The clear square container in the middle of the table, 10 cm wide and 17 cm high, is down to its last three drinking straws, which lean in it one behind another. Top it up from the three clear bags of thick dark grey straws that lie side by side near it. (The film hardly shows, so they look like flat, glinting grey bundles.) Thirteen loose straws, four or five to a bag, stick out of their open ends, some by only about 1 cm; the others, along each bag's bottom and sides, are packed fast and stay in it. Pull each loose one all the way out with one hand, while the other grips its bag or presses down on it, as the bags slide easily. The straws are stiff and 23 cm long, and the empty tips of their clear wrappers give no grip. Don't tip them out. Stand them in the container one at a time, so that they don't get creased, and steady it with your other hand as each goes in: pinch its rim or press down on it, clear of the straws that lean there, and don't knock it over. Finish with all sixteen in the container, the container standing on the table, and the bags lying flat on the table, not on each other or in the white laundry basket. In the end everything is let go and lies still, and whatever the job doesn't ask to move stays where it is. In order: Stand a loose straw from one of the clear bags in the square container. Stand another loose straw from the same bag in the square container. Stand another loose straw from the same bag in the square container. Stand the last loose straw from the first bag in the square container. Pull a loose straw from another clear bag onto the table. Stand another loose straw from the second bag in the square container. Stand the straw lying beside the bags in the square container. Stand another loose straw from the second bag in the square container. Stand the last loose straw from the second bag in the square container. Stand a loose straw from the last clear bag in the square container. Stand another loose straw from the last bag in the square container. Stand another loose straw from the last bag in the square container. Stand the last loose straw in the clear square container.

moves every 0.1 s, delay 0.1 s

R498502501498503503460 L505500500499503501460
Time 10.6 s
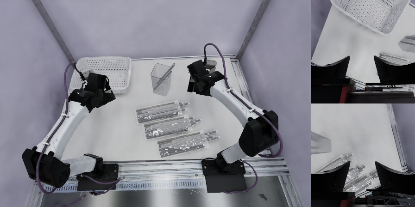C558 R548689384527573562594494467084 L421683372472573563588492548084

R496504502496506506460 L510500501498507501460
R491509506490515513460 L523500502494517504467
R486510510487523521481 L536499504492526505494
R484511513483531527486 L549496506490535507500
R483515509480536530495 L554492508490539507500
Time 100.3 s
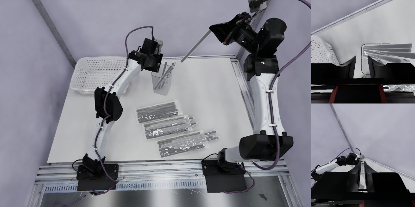C558 R544606399436484575571524566008 L488692431524572565594499466040

hold
hold
hold
R493500505 L500499501501500500460
R485501511500500499492 L500499501501500500460
R466502525500500498492 L500498500501500500474
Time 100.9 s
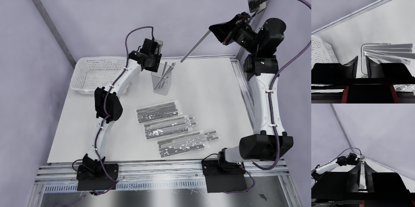C558 R541606399434484573570524568008 L488692431525572565594498466002

R454504540500502497492 L500497500
R446509552500503496492 L500497500
R445514558500505495492 L500497499
R456532551500507493493 L500498500
R466546541500508492493 L500500500
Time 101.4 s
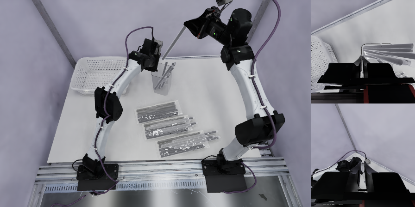C558 R516611413429488570566524571008 L488692432525571566594498466002

R479561527501507491493
R485569522502506490492 L499500498
R489581522502506489492 L499500497
R488577519503505489492 L498500496
R486567517506504491492 L498500496
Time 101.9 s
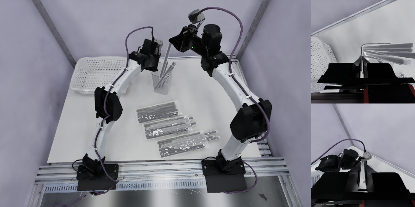C558 R506640418430503571569523568008 L488692433525570567594498466002

R484564517508503491492 L498500496
R486565519508504491492 L498500496
R488566521508504491492 L498500496
R494551520509505493492 L498500496
R500536520509506494492 L498500496
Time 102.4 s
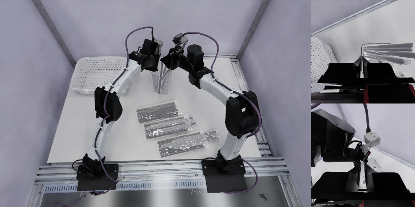C558 R495668418426511567567519571009 L488692433526570567594498466002

R508516519510507495492 L498500496
R512506518510507496492 L498500496
R514506518508508496492 L499500495
R514506517508508496492 L500500495
R514506517507508496492 L500500495
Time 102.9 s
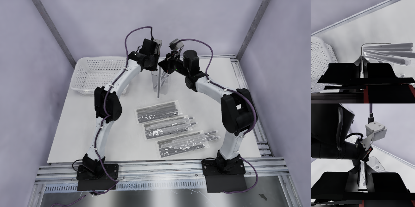C558 R494671418426509566567518572009 L488692433525570567595498468002

R514506517507508496492 L500500495
R513506517506508496492 L500500495
R513506516506507495492 L501500495
R514505514504507496492 L502499495
R514505512503507496492 L503499495
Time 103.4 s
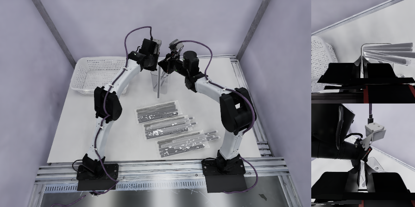C558 R493671419426507567567514573009 L487692434524570568595498469002

R514505512502507496492 L502499495
R514505512502507496492 L502499495
R514505512502507496492 L502499495
R513505511501507497492 L502499496
R512504509501506497491 L502500496
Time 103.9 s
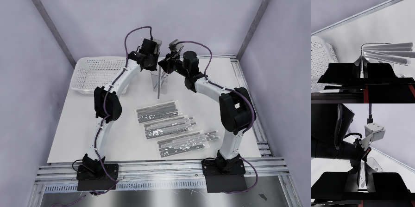C558 R494671420426506567568512573010 L487692434524570568595498469002

R512504508500506498491 L502500496
R511503507500505498491 L501500496
R510503507500505498491 L501500496
R510503506500504498491 L501500496
R510503506500504498491 L501500496
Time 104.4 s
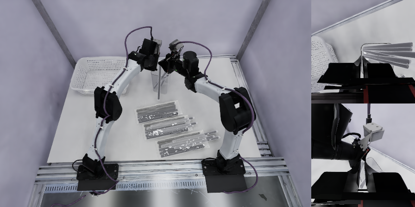C558 R494672421427506568569512572010 L487692434524570568595499468002

R509503506500504498491 L501500496
R510503506500504498491 L501500496
R509503506500504499491 L501500496
R509503506500504499491 L501500497
R509503506500504499491 L501500496
R509503505500504499491 L501500496
R509503505500504499491 L500500497
R508503505499504499491 L500500497
R508503505499503499491 L501500497
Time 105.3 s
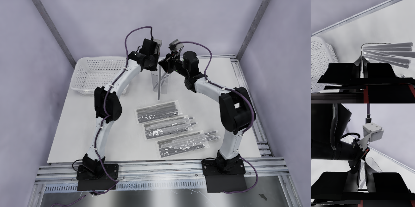C558 R494672421428506569569511571010 L487692433524570568595499468002

R508503505499503499491 L501500497
R508502505499503499491 L500500497
R508502504499503499491 L500500497
R508502504499503499491 L500500497
R507503504499503499491 L500500497
R507502504 L500500497
R507502504 L500500497
R507502503 L500500497
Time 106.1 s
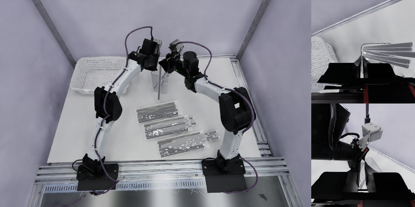C558 R495672421429506570570511570010 L487692433524570568595499468002

R507502503 L500500497
R506502503 L500500497
R506502503 L500500497
R506502503499501499514 L500500497
R505502502499501499512 L500500497
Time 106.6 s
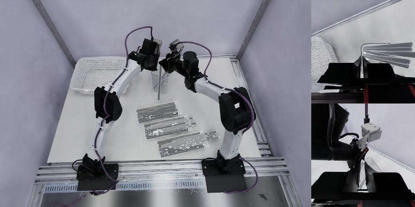C558 R498673424433507574574508567017 L487692432524571567595499467002

R504502501499500500510 L500501497
R483497486497492504500 L501501504
R468493478497487506500 L502502510502498497498
R466492477497486506500 L501501510502498497498
R473493480497487506500 L502501510502498497498
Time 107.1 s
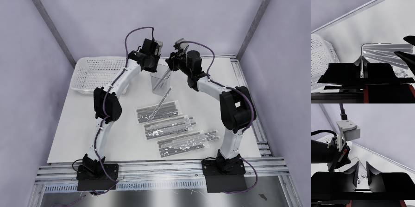C558 R502675427438509578579505561022 L487692430524573564594500466002

R484492486498490505500 L502501510502498497498
R492492491499493504500 L502501510502498497498
R496492494500496503500 L502501510502498497498
R498492496501498501500 L502501509503498497498
R500493498 L502501507502498498498
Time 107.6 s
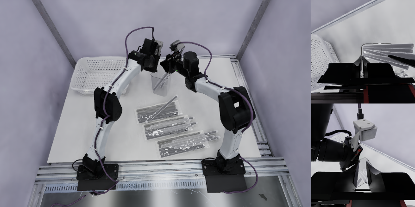C558 R497675423431509572573511568022 L488692430524573564594499465002

R502493499 L501501506502498498498
R502494500 L500500505
R502496501 L500500505
R502499501 L499500504
R502501502 L499500503
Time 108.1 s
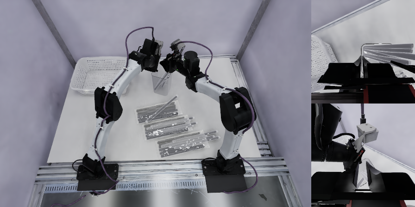C558 R497672423431508572572510568022 L488692431525572565594498466002

R501502502 L499500502
R501501502
R501501501
R501501501
R501501501
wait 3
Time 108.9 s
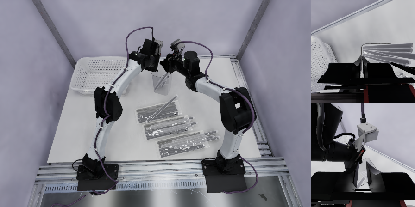C558 R497673423431508572572510568022 L488692432525571566594498466002

hold
hold
R503493497500500500505 L499500499500500501538
R506484494500500500505 L499500499500500501538
R516462483499500501500 L498500499500500501531
R524440473498501502500 L501499497
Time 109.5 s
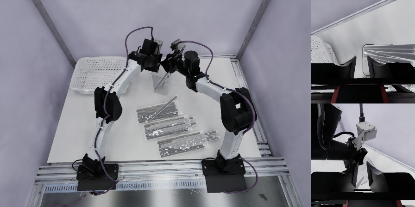C558 R500669420432510573573510567026 L487692433524571566595498468040

R530446465487510506500 L504499496
R531462460476518509500 L503498496
R528492461464524512500 L502489497502501499500
R526520464455528513500 L501481498504501499500
R524541465450530513500 L501456494509502497500
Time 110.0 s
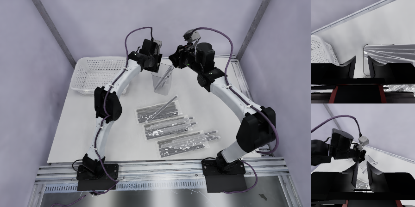C558 R510652407445518581582528550026 L487693432524571566595498468040

R525549464449532514500 L502430491514503495500
R528553460450534514500 L501429462510510499500
R530553458452535514500 L501434436505516503500
R530554455454535514500 L501455412497522509500
R529555455455535515500 L502473403492525512500
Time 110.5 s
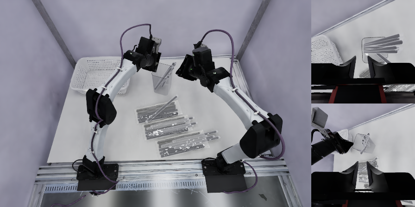C558 R519670393469559574585553494026 L486678419529569567591502459040

R529557454455535514500 L500492399487526515500
R532562453454536514500 L495505397484526518500
R532566451453536513500 L492512396482527519500
R529567448452535514500 L490514396482528519500
R526571447452535515500 L488528402482529519500
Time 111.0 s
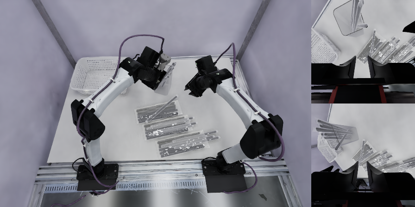C558 R531689378483586548563546438026 L489678384532584545573508433040

R524576446452534515500 L487541409482530520500
R522581448454532514500 L488561425483530519500
R518583451456530514500 L490572440484530517500
R511565462466523511500 L493574456487528514500
R505547474476518509500 L499569468490527510500
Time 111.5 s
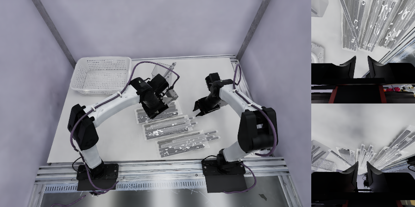C558 R542717361482598505529511405026 L484703355518597514545505411040

R498524488487511507500 L506553480493522505500
R496512494492508505500 L507543485494518503500
R497507494493506504500 L506524491496512501500
R498507492492505503500 L505510494497508500500
R499508491491504502500 L504504494497505500500
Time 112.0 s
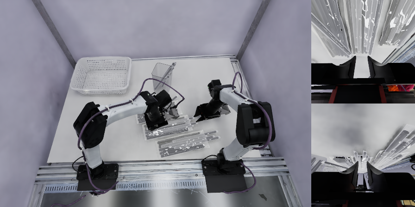C558 R542721360477597503523508403026 L485717351516599507528502404040

R499508490491504502500 L502503493497504501500
R499507491492503501500 L501503492496503501500
R499504491494502501500 L501503492496503501500
R500501493496501500500 L501503492497503501500
R500501495 L500501494498502501500
